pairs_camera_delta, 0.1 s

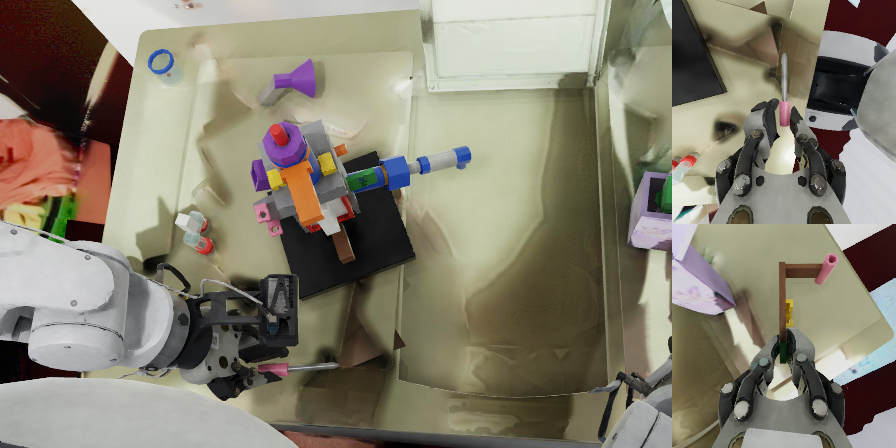R 394 107 730, 58 -35 73, 79 46 -40, 8. L -75 161 821, 62 35 70, 5 88 -48, 13. Camera 847, -23 -33 -92

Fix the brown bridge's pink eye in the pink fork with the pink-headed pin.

R: position x=-29 y=+9 z=+3 rotation rx=+1.1 ry=-3.8 rz=-5.4 grip=-8 | L: position x=-11 y=-7 z=-13 rotation rx=-7.6 ry=-2.0 rz=-4.4 grip=-13
